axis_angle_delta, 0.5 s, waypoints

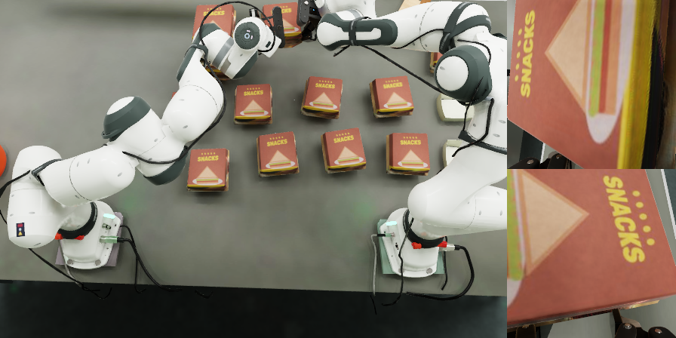R 685 -161 174, 30 41 -86, 95 -5 31, 57. L 672 -13 184, 68 -9 -73, -73 -19 -66, 18. Camera -222 -20 1242, 33 1 -94, 3 -100 0

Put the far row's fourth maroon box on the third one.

right position: -1.3 3.7 13.4; rotation: 0.11 0.26 -0.96 5.5; gripper: 5.6
left position: 0.2 2.1 14.0; rotation: 0.11 0.14 -0.98 4.8
